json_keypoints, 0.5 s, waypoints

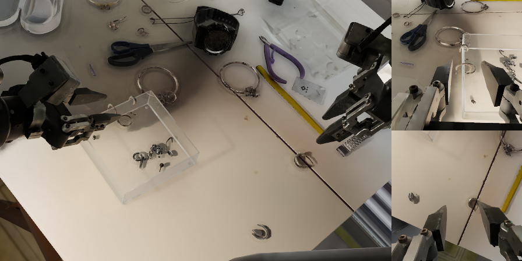R 372 -137 123, 10 29 -95, 89 -45 -4, 41. L 450 135 48, 43 -77 -48, -87 -49 1, 36. Camera -2 199 699, 52 -23 -82, -12 -97 20
{"right": {"points": [360.2, -171.6, 237.2, 344.3, -123.6, 124.1, 399.2, -151.0, 121.4]}, "left": {"points": [398.2, 227.6, 105.5, 425.5, 121.8, 48.6, 474.1, 149.2, 48.3]}}

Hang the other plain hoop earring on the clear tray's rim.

{"right": {"points": [379.6, -160.5, 194.5, 361.1, -130.5, 76.9, 405.9, -157.9, 74.5]}, "left": {"points": [398.6, 238.0, 174.7, 421.2, 140.2, 103.2, 470.3, 167.4, 103.6]}}
